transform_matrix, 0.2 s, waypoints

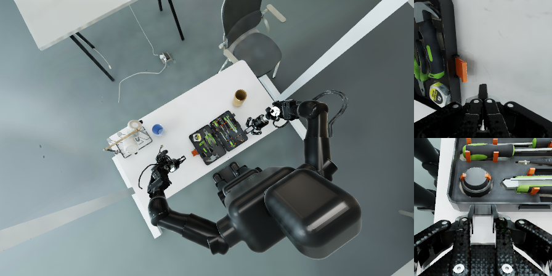R 294 -221 79, -1 57 -82, 100 2 0, 25. L 362 244 75, 6 -48 -88, -2 88 -48, 0. Camera 259 119 1180, 13 -7 -99, -53 -85 -1
right matrix: -0.013 1.000 -0.012 0.294 0.824 0.018 0.566 -0.221 0.566 -0.002 -0.825 0.079; gripper: 0.025
left matrix: -0.998 -0.015 0.059 0.362 -0.042 0.877 -0.479 0.244 -0.045 -0.481 -0.876 0.075; gripper: 0.000

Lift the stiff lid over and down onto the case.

right matrix: -0.016 1.000 -0.010 0.296 0.814 0.018 0.581 -0.209 0.581 0.001 -0.814 0.116; gripper: 0.008
left matrix: -0.998 -0.016 0.060 0.362 -0.043 0.877 -0.478 0.244 -0.045 -0.480 -0.876 0.075
